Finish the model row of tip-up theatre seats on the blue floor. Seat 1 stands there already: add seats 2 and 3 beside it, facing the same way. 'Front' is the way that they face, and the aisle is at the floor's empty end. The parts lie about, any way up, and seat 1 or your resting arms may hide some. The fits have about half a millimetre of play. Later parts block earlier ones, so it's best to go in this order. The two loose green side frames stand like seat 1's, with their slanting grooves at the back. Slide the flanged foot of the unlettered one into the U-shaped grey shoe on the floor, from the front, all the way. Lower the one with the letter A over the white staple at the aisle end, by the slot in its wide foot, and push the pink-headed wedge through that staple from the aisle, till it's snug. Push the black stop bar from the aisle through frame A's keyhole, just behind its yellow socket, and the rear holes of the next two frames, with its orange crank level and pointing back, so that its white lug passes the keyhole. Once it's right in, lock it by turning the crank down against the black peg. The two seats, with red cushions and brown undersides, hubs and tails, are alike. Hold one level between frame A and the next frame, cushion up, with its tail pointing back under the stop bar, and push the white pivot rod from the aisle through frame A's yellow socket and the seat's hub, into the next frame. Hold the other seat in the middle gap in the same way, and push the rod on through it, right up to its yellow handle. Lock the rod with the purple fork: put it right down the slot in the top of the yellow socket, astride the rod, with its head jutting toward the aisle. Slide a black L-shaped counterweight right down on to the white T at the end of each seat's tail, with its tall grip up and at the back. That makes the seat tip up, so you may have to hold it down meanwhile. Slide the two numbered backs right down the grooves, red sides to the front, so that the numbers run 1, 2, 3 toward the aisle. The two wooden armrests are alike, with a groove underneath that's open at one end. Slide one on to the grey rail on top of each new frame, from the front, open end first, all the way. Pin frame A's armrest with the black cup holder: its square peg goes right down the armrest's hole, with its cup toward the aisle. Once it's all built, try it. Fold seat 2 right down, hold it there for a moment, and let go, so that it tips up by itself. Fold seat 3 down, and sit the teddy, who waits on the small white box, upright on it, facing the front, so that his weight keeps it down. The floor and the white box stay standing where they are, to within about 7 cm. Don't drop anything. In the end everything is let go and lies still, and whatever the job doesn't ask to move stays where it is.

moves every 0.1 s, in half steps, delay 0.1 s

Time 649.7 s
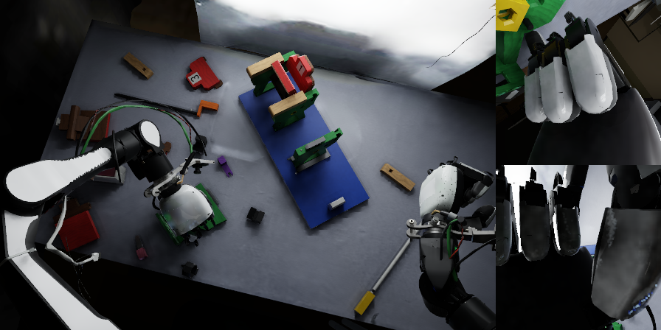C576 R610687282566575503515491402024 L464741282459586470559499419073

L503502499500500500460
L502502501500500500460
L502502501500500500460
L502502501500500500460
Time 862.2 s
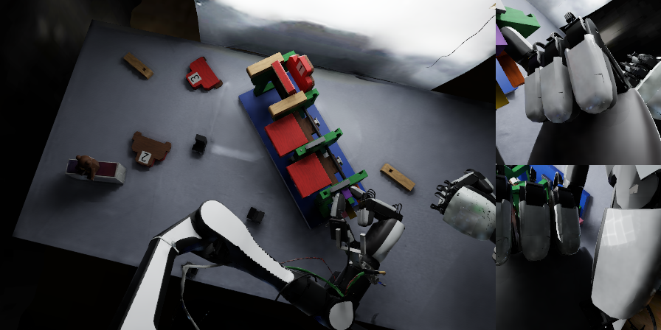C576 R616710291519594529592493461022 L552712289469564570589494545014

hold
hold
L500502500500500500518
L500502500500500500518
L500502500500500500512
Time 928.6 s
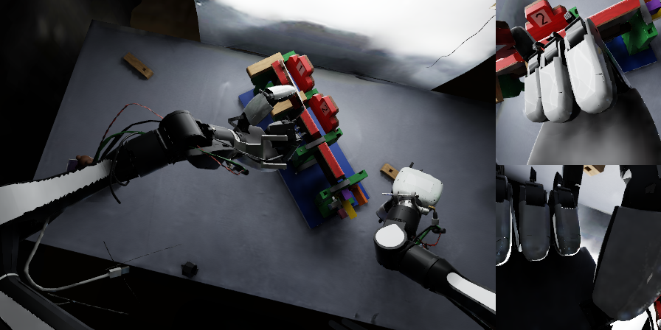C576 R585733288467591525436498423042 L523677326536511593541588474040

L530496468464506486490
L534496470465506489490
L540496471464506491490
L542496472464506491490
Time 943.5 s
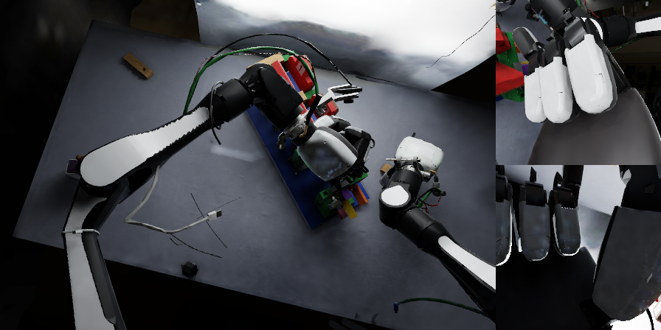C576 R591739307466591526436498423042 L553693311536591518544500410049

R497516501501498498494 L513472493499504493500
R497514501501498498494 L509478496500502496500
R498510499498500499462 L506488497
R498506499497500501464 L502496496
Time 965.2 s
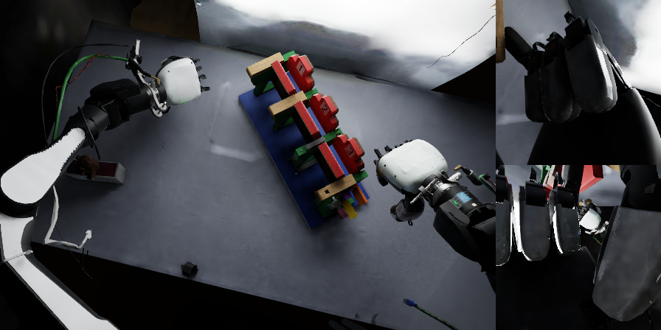C576 R571692285453584474526485405042 L459728359497600507595501532020

R582510490488516505506 L544486459499526497490
R582510489488514505505 L542484459499526497490
R582510486489514508500 L542484459501526498490
R580512485489514508500 L540484458501526498490
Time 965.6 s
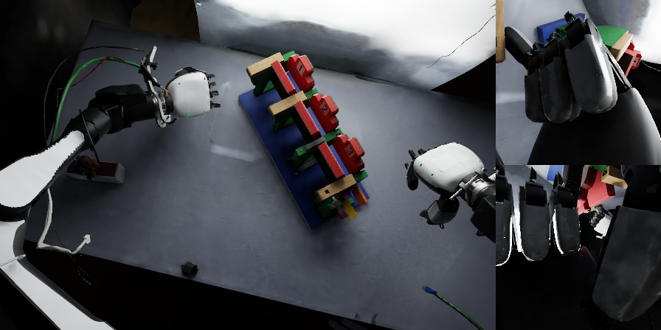C576 R586694283448580471520478404044 L467725352498600508599501514020

R553508489494510503500 L545484451501530498490
R522504496497506501500 L550482447499534497490
L539486459499524497490
L539484459499524497490
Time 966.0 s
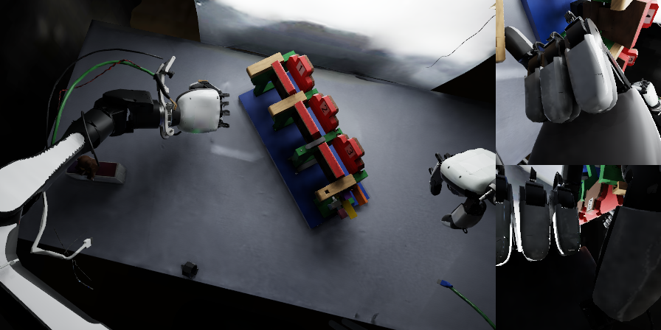C576 R595695281445578471514475404044 L475723343500600508600500493020

L541482451501532498490
L534484461499524497490
L537486458497524496490
L543484452499532497490
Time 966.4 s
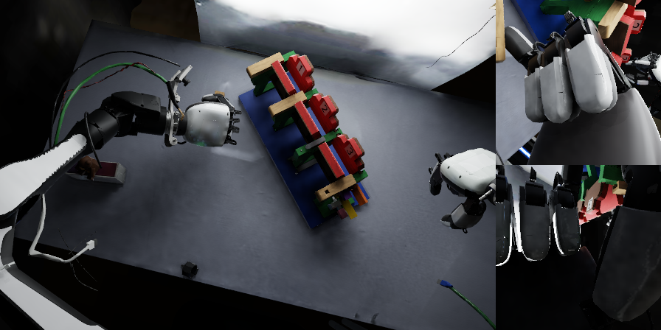C576 R595695281445578471514475404044 L482720335502600508597500476020

L535486462499524497490
L539484459499526497490
L544482451498534499490
L535484462497524496490
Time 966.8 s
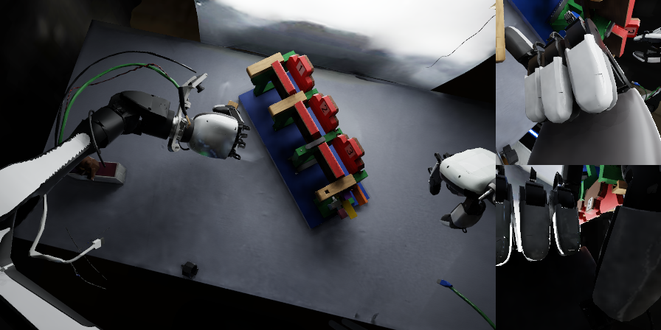C576 R595695281445578471515475404044 L488717328503600508591500458020

L540484462497526496490
L543482452498534499490
L534484466499524497490
L538482466498524499490
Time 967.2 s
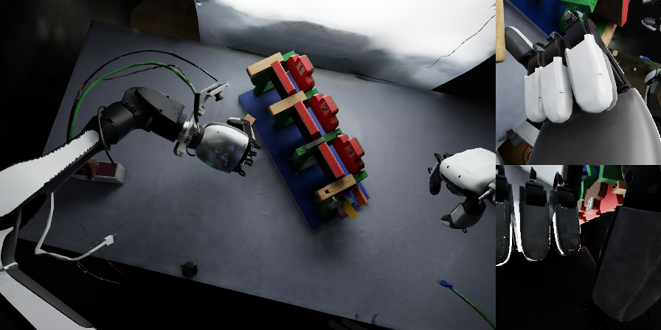C576 R595695281445578471515475404044 L495714320505600506581499441020

L543480457499532502490
L555470450498540499490
L557470451496540498490
L540480467498526499490
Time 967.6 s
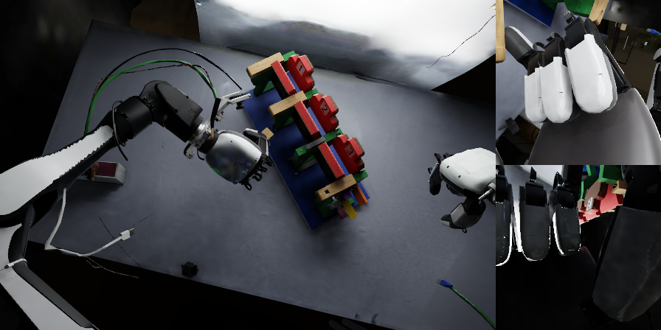C576 R595695281445578471515475404044 L503710312505600504566500425020

L531482475500520500490
L526484475499520502490
L529482474498520499490
L525486477500518500490
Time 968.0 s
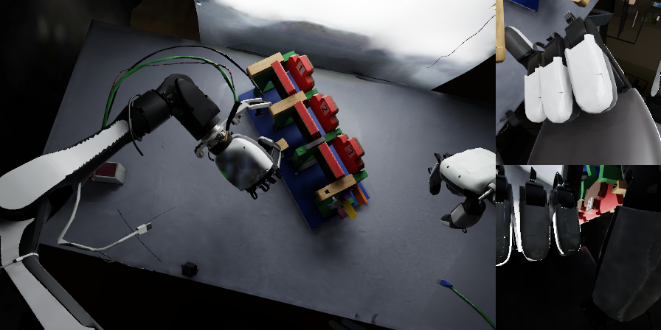C576 R595695281445578471515475404044 L509707307505600503554500416020

L516492486499512502490
L514498494500506500490
L516502499
L515504501500504500490
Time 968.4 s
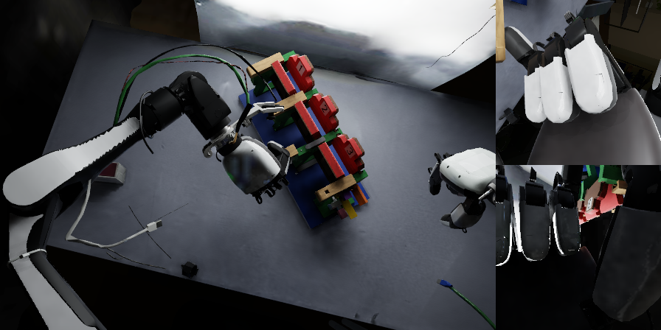C576 R595695281445578471515475404044 L512705304505600502548500412020

L515504501
L517504502
L515504501500504500490
L508502502
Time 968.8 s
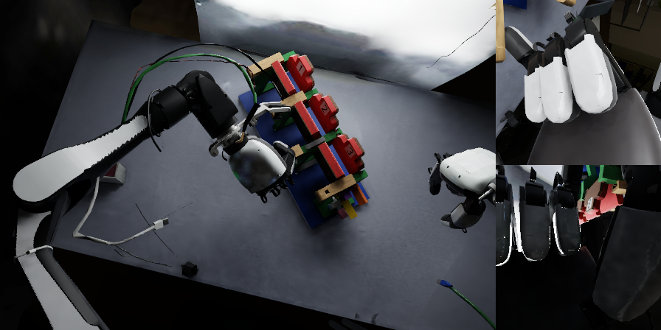C576 R595695281445578471515475404044 L515706305505600502547500412020

hold
hold
hold
hold
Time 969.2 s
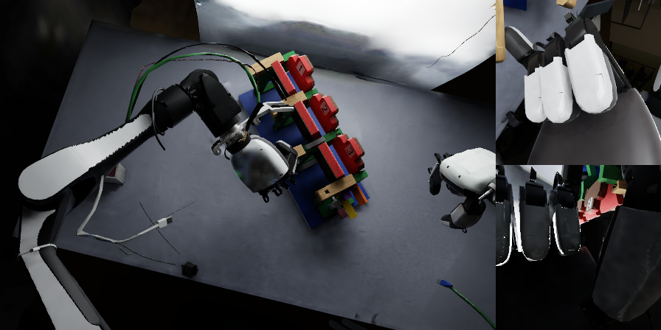C576 R595695281445578471515475404044 L516706305505600502546500411020

L504502502497500501490
L509506505496500500490
L512506506
L515504506496498500490
L510504503
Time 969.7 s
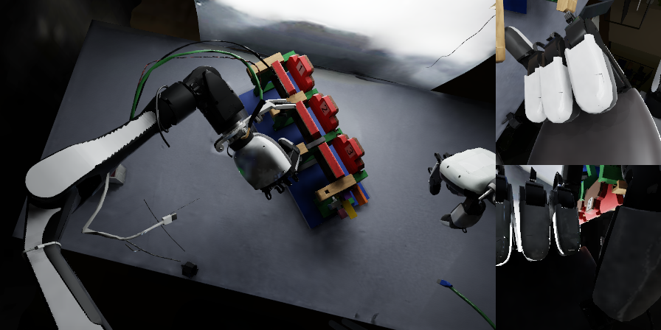C576 R595695281445578471515475404044 L518707306505600501546499411020

L509502505
L512502504
L510502503
L506502501
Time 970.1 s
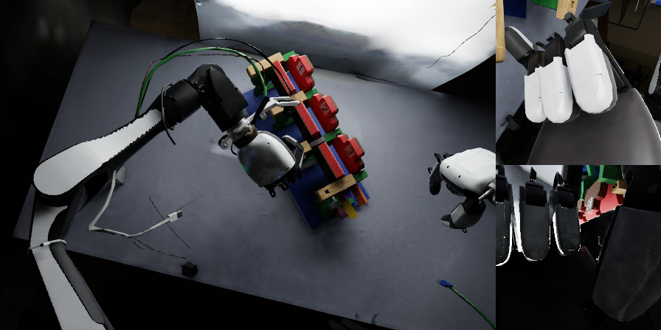C576 R595695281445578471515475404044 L519707307505600500546498411020

hold
hold
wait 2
L512502504
L520502508
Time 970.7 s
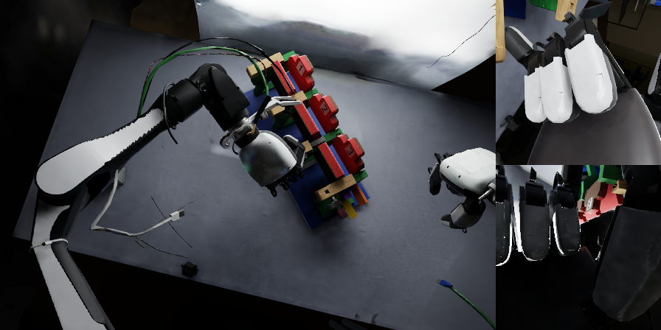C576 R595695281445578471515475404044 L520707307505600500546498411020

L529502513
L531500514
L527500509
L525500508
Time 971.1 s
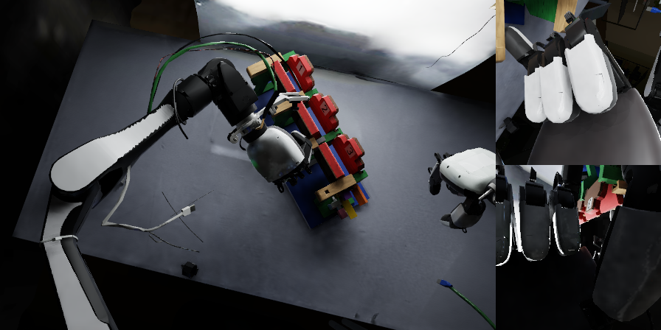C576 R595695281445578471515475404044 L524707309504600498546497411020

L522500509
L520502508
L513502505
L512500504
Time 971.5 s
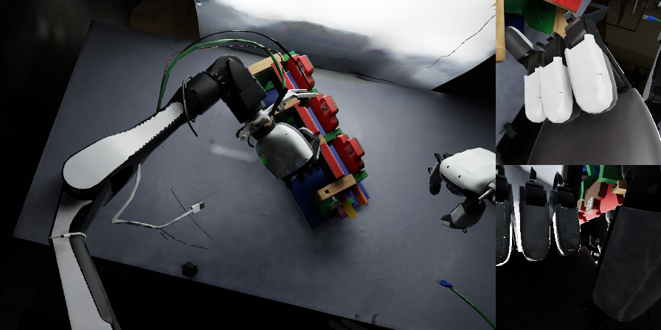C576 R595695281445578471515475404044 L527707311504600499547497412020

L513500505
L515502506
L517502507
L512500504
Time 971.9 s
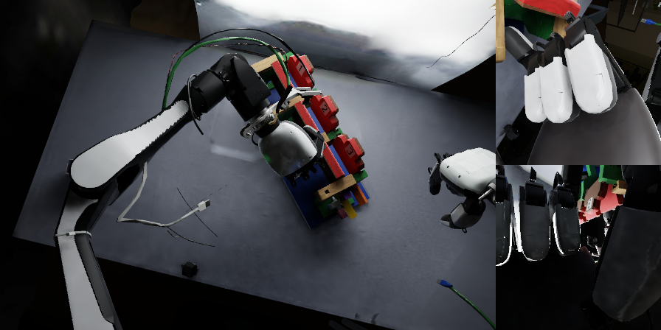C576 R595695281445578471515475404044 L529707312504600499547497412020

L506500501
L504502500
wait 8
L502500501503500499519
L502498501503500499519
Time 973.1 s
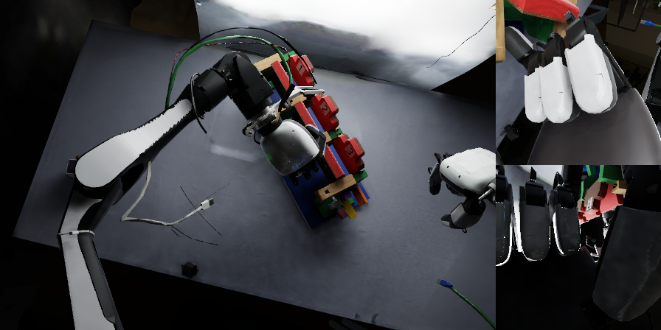C576 R595695281445578471515475404044 L530707312504600499546497411020

L502500501500500500514
L493500496496502503510
L488500498498500504507
L490498502499500502506
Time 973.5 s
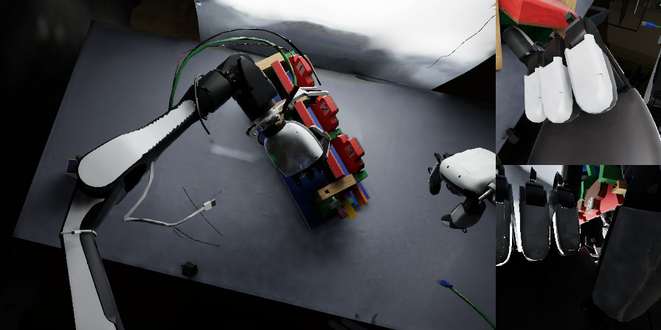C576 R595695281445578471515475404044 L532707312505600501546498411029

L493498501500500500505
L497500501500500500505
L497500501500500500505
hold
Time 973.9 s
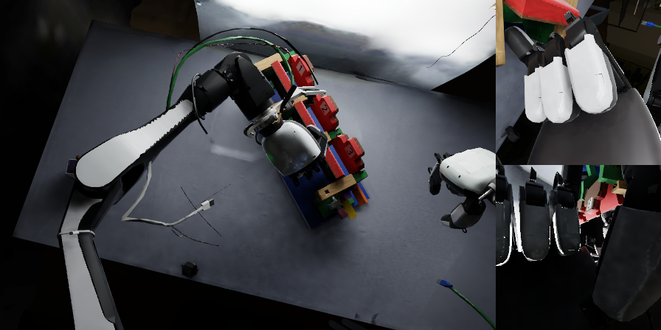C576 R595695281445578471515475404044 L531707312504600500546498411030

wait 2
L493476496
L486452493
L470458475502508496506
L454478458503516495506
L444512446503520499508
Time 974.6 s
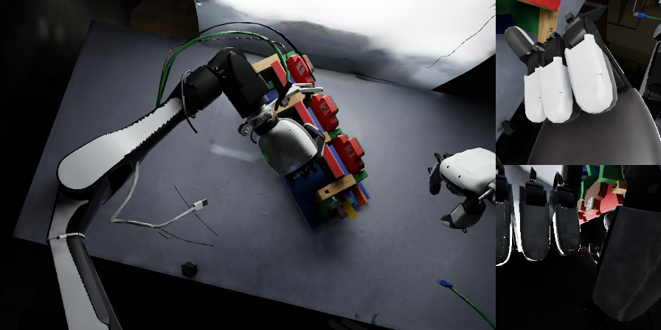C576 R595695281445578471515475404044 L527700310506600501544498410031

L444528446503520499508
L448536444503520499507
L464524461500514500506
L466522462500512500508
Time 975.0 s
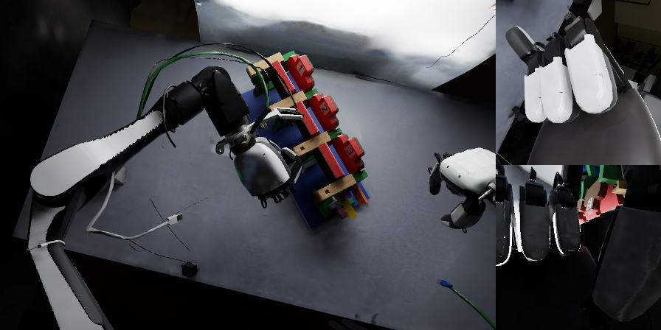C576 R595695281445578471515475404044 L517705300508600502531499405034

L462524456504516497507
L452532444504520497506
L465522459502512501506
L464520461502512501508
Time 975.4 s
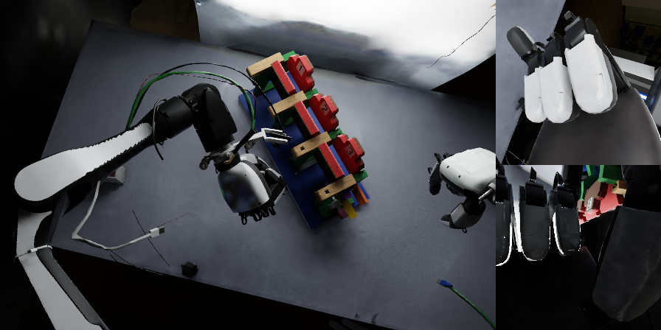C576 R595695281445578471515475404044 L510710292510599504521501402037

L460522455504516497508
L452530446503518499507
L464520461500512500506
L466516462500514500508
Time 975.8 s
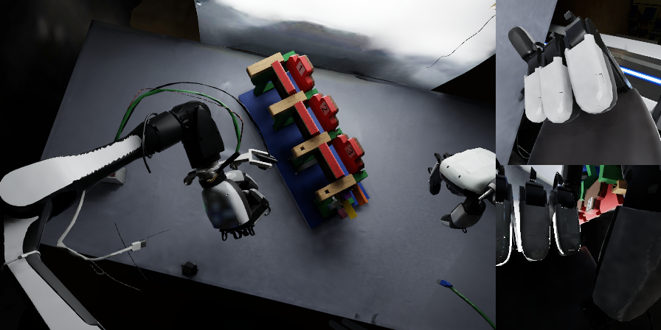C576 R595695281445578471515475404044 L503714284512599504511503401040

L459520454502518496508
L447526446503520499507
L461518462501512503506
L463512463500514500507
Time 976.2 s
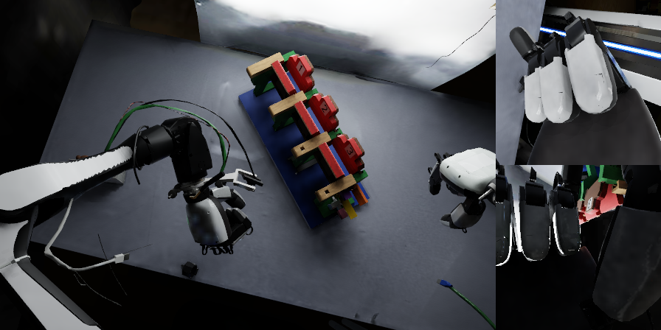C576 R595695281445578471515475404044 L495718276514599504500505400043

L458514456502518496507
L444522446502520501506
L462514465500512500506
L465512464500514500505
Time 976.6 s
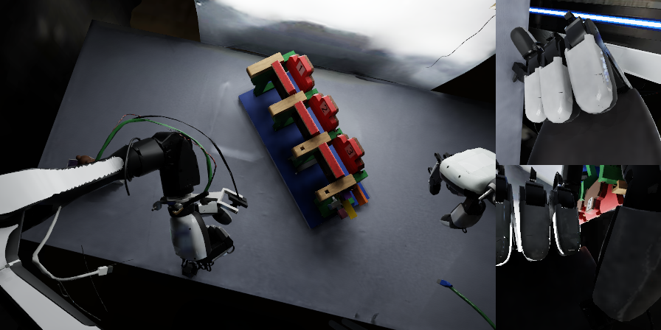C576 R595695281445578471515475404044 L487721268516599504488506401045

L457514457501518498505
L446518452500520500505
L461512466500514500505
L469508473502512501505
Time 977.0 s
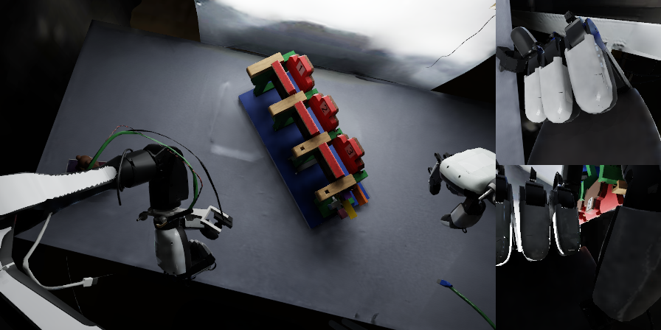C576 R595695281445578471515475404044 L479724261518598502476506403045

L471508474503512499505
L471508474500510500505
L477508479500508500500
L483506485500506500500
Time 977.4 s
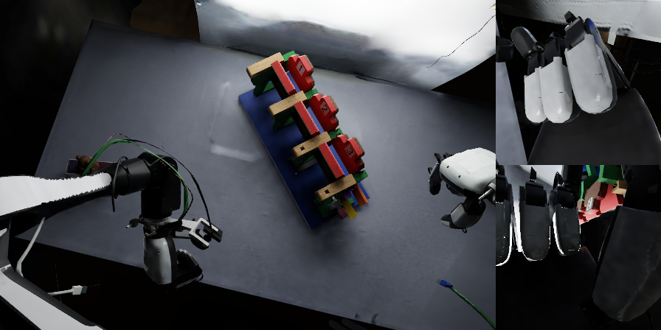C576 R595695281445578471515475404044 L474725256518598502469507405046

L486504488500506500500
L486504488
L488504489500504500500
L488504489502506501500
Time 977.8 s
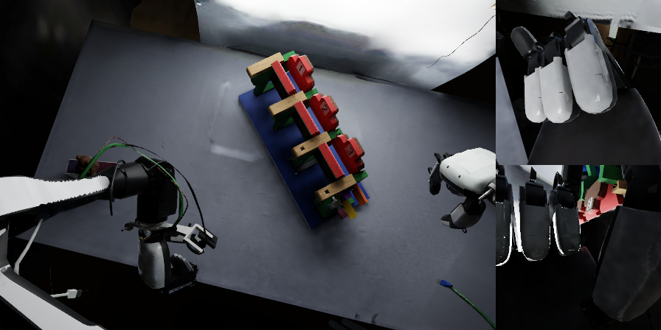C576 R595695281445578471515475404044 L471726254519598501466507406046

L489504490
L493502492
L496502495
hold
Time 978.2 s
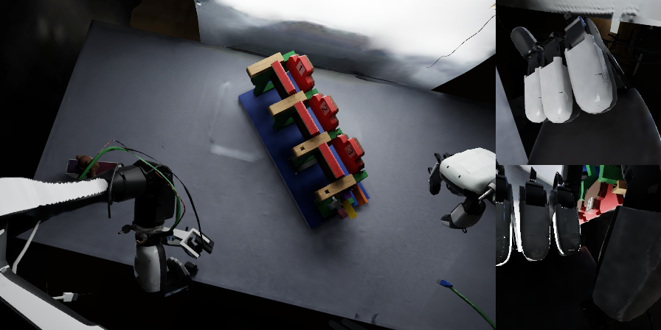C576 R595695281445578471515475404044 L469727252518598501464508407046

hold
hold
L497516496495504506500
L494528495492506512500
L496528495493504510500
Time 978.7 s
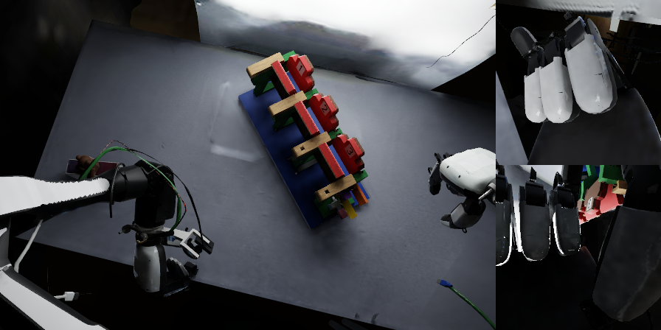C576 R595695281445578471515475404044 L469728252516599499463506407046

L499524497495502506500
L499522497495502506500
L500520500495502504500
L500514500
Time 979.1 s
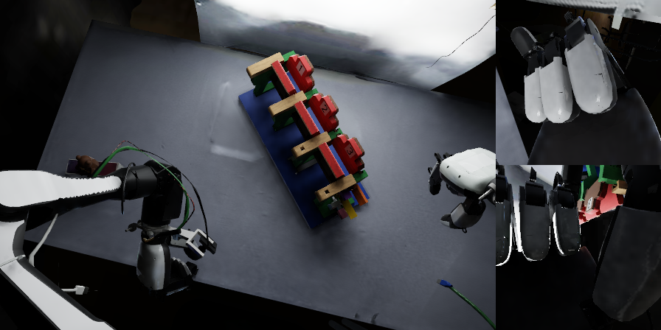C576 R595695281445578471515475404044 L468733251512599496461501408046

L500514500498500504500
L500516500
L502518501
L500514500
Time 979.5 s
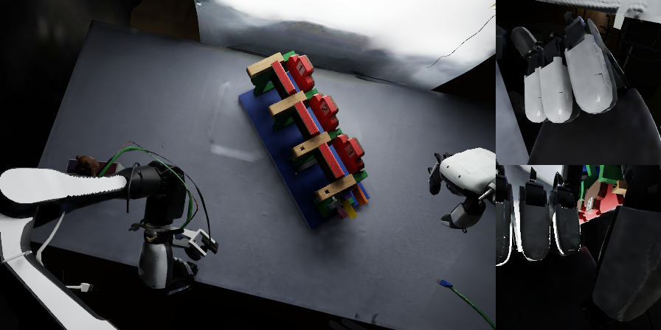C576 R595695281445578471515475404044 L468735251510599494461499408046

L502508501
hold
hold
hold
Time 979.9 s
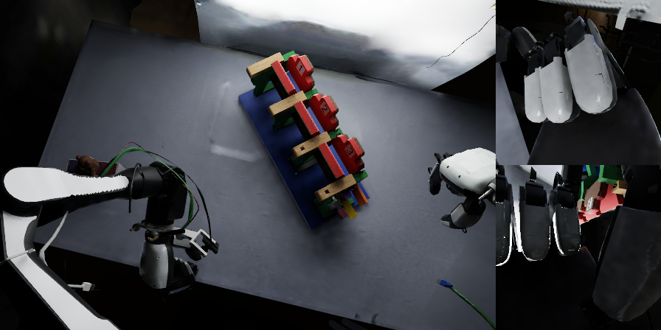C576 R595695281445578471515475404044 L468736251510599494461498408046

L499500502499500502494
L501498503499500502494
L501498503500500500460
L502500501500500500460
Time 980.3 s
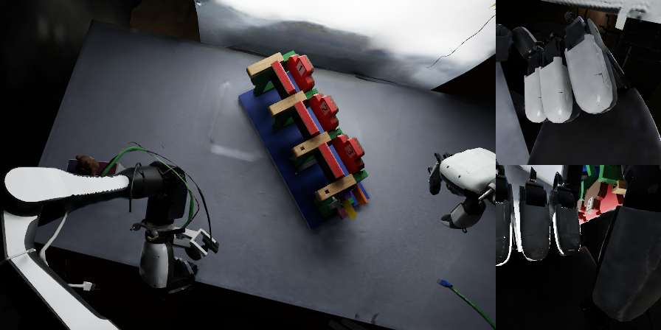C576 R595695281445578471515475404044 L468737251509599494461498408039

L500500500502500501470
L500500500500500500475
L500500500500500500475
L500500500500500500475
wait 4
L504476509505496494490
L507452517511492488490
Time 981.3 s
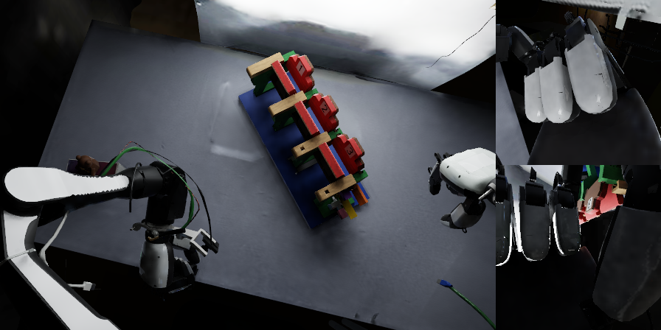C576 R595695281445578471515475404044 L468736251509599495461499408029

L518446521518486482490
L527454521524484479490
L540468514529484479490
L547476509531482480490
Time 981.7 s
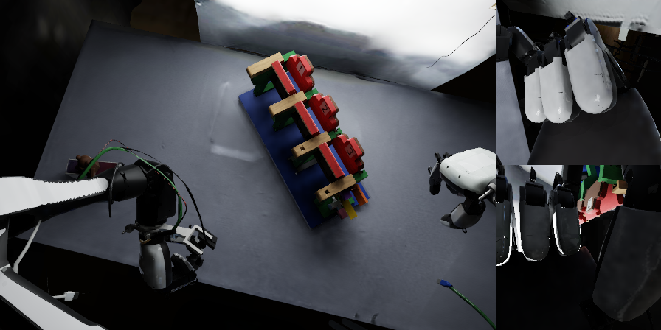C576 R595695281445578471515475404044 L472728256521597509469516406029

L554480505529482479490
L557480507527484478490
L560478506527482478490
L563478505527482478490
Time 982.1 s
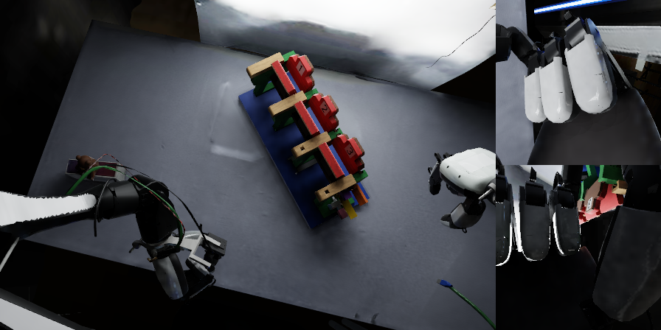C576 R595695281445578471515475404044 L483725258532589531484538409029

L565476505526480475490
L567474505525480474490
L568474504522480475490
L571472503520480474490
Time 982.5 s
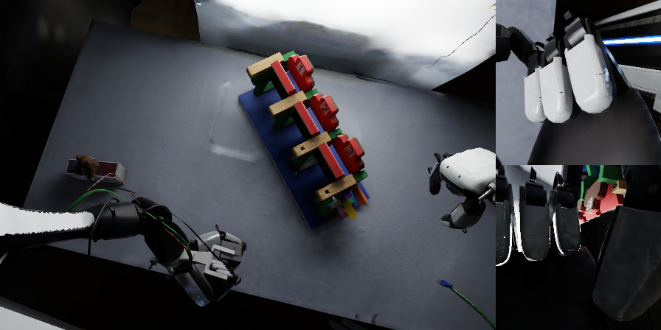C576 R595695281445578471515475404044 L496720260540576552504555417029

L546482499511488483490
L547482497509488482490
L556478504511482479490
L544482502508488484490
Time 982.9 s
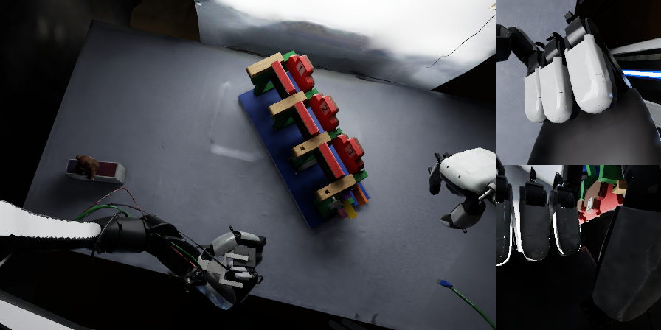C576 R595695281445578471515475404045 L506716262543564564521561424029

L546482499507488481490
L558476505508480475490
L568470508508474471490
L569470502507476470490
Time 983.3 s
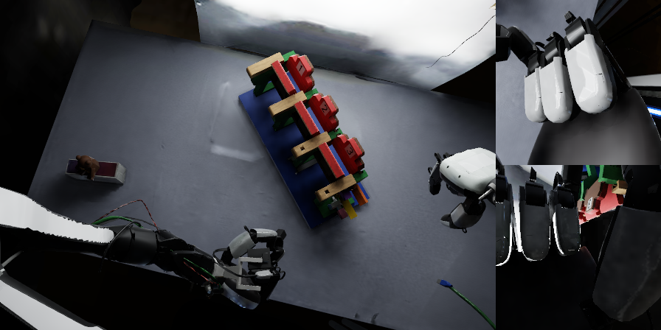C576 R595695281445578471515475404045 L516712264543553573540562432029

L563472504506476471490
L560474506504476471490
L554474508504474471490
L554476510503474472490
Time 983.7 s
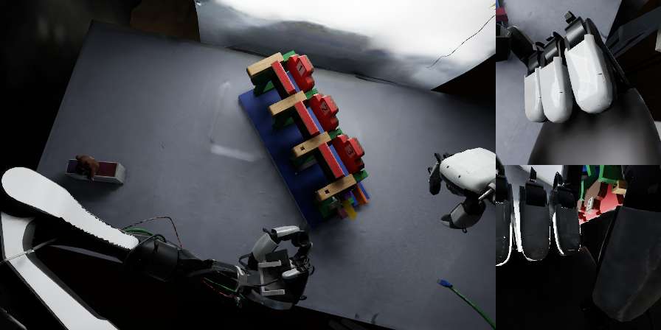C576 R595695281445578471515475404045 L528706266538541583562554444029

L548478511500472473490
L545476512500472473490
L541478512500470473490
L538478513500470473490
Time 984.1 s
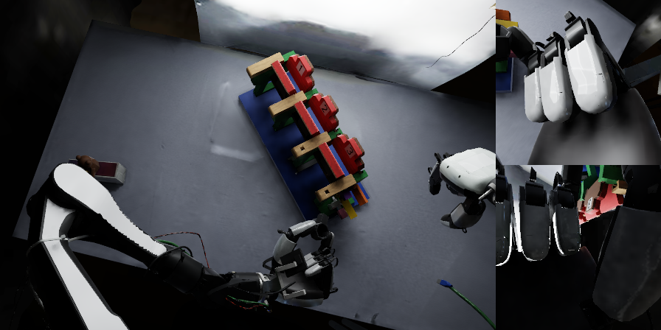C576 R595695281445578471515475404045 L536701269528534590581542459029

L534480513501468476490
L531480514501468476490
L526482516503468477490
L523486516503466477490
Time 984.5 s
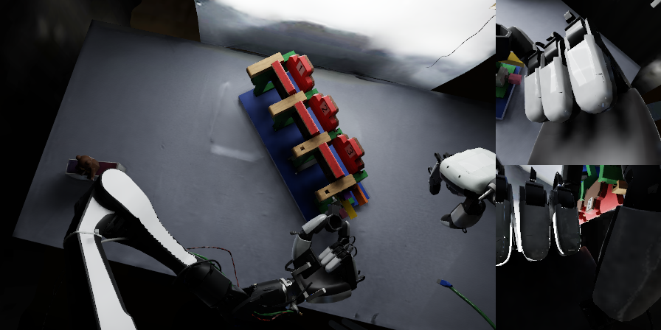C576 R595695281445578471515475404045 L542697273513529595593528479029

L518486518504466479490
L514486516506466480490
L510488516508464484490
L507490517508464484490
